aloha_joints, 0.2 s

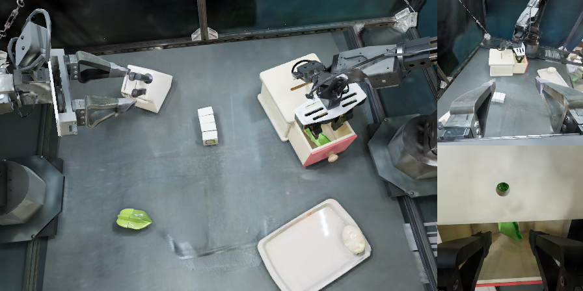R joints -21 -12 46 2 61 52, 67 -256 76, -6 -9 -99, 29 -96 6, 41. L joints 8 -45 45 10 18 -18, 59 142 339, 18 -94 -30, -97 -22 11, 63. Camera -289 15 832, 42 -3 -91, -11 -99 -2
[0.142, -0.786, 0.778, 0.180, 0.317, -0.307, 1.00, -0.367, -0.206, 0.801, 0.038, 1.057, 0.915, 0.65]

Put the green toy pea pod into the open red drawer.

[0.142, -0.786, 0.778, 0.180, 0.317, -0.307, 1.00, -0.350, -0.327, 0.719, 0.081, 1.243, 0.932, 0.65]
